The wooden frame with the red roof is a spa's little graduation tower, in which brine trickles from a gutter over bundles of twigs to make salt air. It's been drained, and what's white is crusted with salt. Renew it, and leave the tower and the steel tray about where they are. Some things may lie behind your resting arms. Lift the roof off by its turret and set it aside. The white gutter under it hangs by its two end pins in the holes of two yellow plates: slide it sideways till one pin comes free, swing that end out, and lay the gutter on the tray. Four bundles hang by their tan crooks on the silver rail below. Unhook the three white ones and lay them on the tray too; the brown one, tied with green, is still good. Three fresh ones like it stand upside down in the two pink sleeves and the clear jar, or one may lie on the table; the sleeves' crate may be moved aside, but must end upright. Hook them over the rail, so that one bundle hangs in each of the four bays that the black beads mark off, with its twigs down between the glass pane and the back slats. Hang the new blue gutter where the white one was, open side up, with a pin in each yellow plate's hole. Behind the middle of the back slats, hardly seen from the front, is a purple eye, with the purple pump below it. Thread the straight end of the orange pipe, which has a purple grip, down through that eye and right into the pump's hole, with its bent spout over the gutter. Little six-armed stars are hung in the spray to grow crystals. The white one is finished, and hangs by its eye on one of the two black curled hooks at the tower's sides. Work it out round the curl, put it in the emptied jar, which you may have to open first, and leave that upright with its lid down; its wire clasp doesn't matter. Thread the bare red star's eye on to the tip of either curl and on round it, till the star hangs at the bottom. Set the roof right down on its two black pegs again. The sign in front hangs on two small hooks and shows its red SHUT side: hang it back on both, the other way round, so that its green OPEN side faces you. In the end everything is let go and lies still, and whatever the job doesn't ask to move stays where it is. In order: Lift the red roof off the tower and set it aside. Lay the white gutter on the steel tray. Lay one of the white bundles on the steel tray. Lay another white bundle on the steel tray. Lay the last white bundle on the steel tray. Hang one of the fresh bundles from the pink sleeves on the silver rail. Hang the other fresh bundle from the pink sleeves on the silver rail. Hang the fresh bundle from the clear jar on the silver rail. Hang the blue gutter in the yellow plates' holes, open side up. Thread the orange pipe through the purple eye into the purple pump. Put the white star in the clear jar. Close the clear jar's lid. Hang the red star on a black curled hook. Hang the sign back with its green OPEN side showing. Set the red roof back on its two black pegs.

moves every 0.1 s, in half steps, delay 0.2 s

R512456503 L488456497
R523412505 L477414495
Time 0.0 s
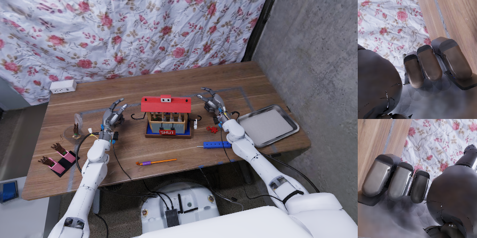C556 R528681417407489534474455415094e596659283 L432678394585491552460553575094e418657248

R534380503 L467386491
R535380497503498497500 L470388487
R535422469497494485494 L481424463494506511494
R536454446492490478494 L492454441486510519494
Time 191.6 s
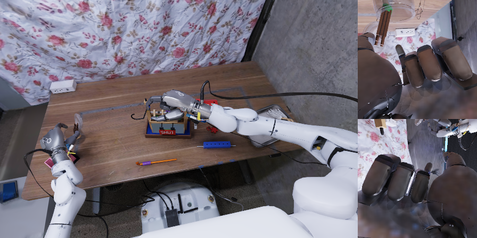C556 R474635351416551484544548424028e619619307 L370684359486580558412464529041e416655216

L495510505502498498500
L492512507503498497500
L495512505
L495510505500498498500
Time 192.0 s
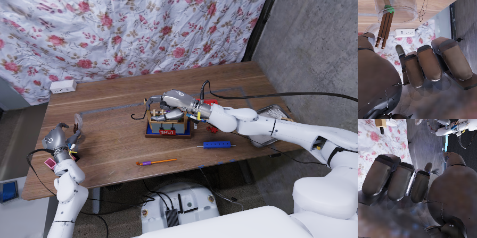C556 R474635351416551484543548424028e619619307 L370686361487580559410465527041e417656217

L494512507
L496512507500498498500
L496512507
L496512507
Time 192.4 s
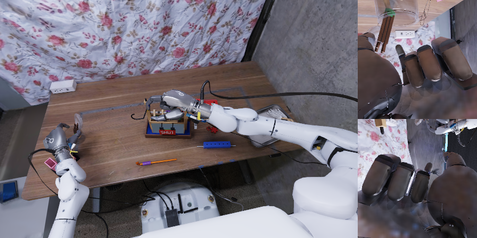C556 R474635351415551484543548424028e619619307 L369688362487580559410466526041e417657219

L495512505
L497512505
L496512507
L496512507
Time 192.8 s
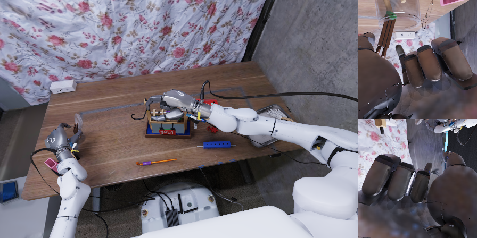C556 R474635351415551484543548424028e619619307 L369690363487580559410466526041e418657221

L496512507
L496512507
L497510505
L497512505
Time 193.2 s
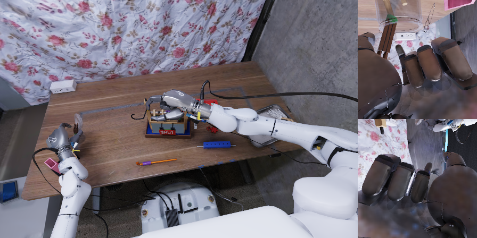C556 R474635351415551484543548424028e619619307 L369692365487580559410466526041e418658223

L496514507
L497512505
L497506503
L496502501
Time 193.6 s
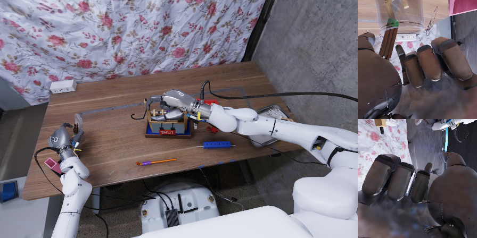C556 R474635351415551484543548424028e619619307 L368694366487580559410466526041e418658225

L498502500
hold
hold
L497502497
L497502497
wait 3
L498502500500498502460
L498500500500498502460
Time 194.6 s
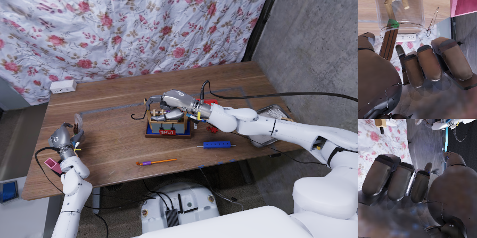C556 R474635351415551484543548424028e619619307 L368694367487580559410466526041e418658225

L502500500500500500488
hold
hold
hold
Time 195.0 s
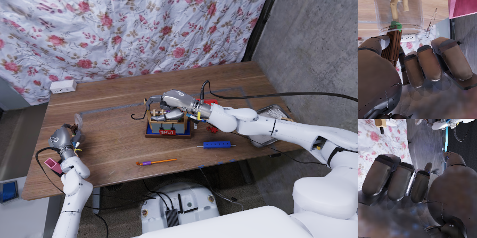C556 R474635351415551484543548424028e619619307 L368695366487580559410466526007e418658225

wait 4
L497490497
L493478492
L492466490
L492458490
L495446495
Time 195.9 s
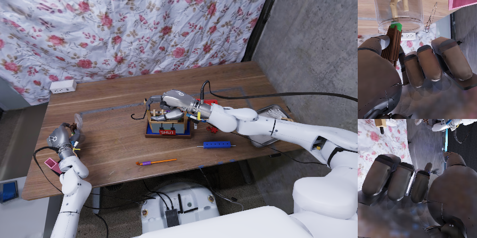C556 R474635351415551484543548424028e619619307 L368691366487580559410466526007e417657224

L497438497
L498434500
L500434500
L500434498
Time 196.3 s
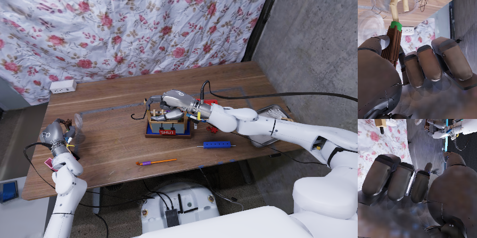C556 R474635351415551484543548424028e619619307 L367679365487580559409466526007e414655222

L500434498
L498460500
L498484500
hold
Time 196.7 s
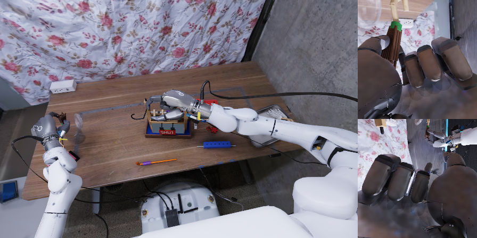C556 R474635351415551484543548424028e619619307 L367667365486579559410465526007e411652221

hold
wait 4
L511478498505504485496
L523454499510508472496
L523432497513508468496
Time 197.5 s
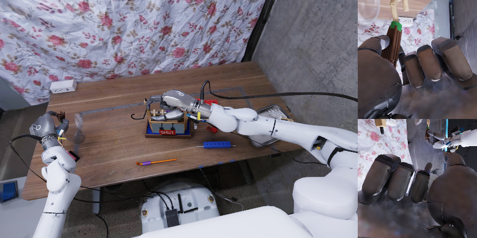C556 R474635351415551484543548424028e619619307 L368667365492580560408470527007e411652221

L521430496513506466496
L519432496515506466496
L519432496515506466496
L519430496515504466496
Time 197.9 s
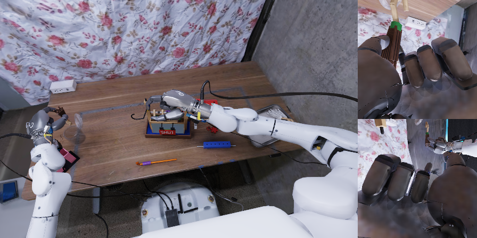C556 R474635351415551484543548424028e619619307 L374655365515574566405492531007e412653220

L519428498515502466496
L521432498513502466496
L523432497513502466496
L523432497515500466496
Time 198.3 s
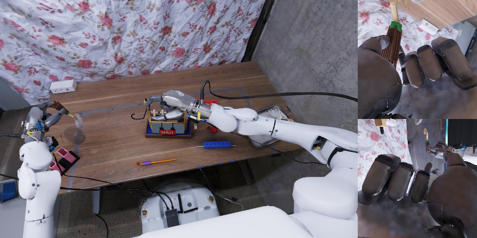C556 R474635351415551484543548424028e619619307 L380644364535561571407514534007e415656222

L523434497516500465496
L527438498514500464496
L527438498512498464496
L529440498512498464496
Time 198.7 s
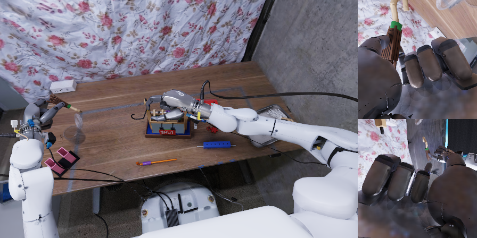C556 R474635351415551484543548424028e619619307 L385633363549544575414534537007e420659229

L531440497514498464496
L534446495514496464496
L536450495512496464496
L538454494510496463496
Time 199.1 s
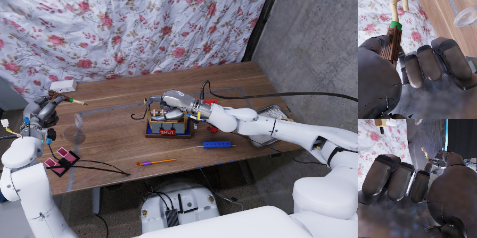C556 R474635351415551484543548424028e619619307 L392624362557524578425554538007e426662238

L539456492510496463496
L543462491510496463496
L530476484504490462496
L538488475501490455496e499500487
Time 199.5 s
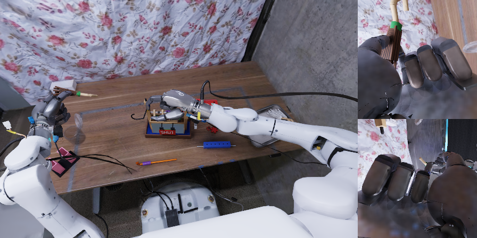C556 R474635351415551484543548424028e619619307 L402616361562504579440567544007e431664246

L553494471501490447496e536512504
L565504465502490443496
L575516465502490441496e551524433
L576526469503492449496e506510368
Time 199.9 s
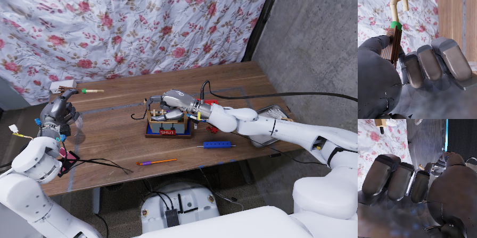C556 R474635351415551484543548424028e619619307 L410615358557489581455579543007e431664240

L575558473494496462496
L566560479493500474496e492490396
L561552481494502478496e528500435
L560552480496500481496
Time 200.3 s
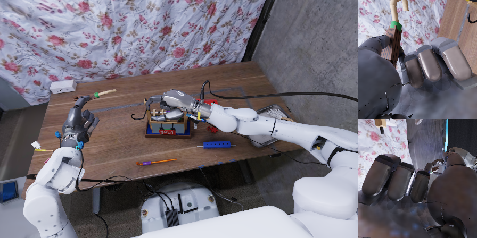C556 R474635351415551484543548424028e619619307 L423619353548470583478587544007e435665223

L560552480498498479496
L544536487501502484496
L541540488501502488496
L538550484498498489496
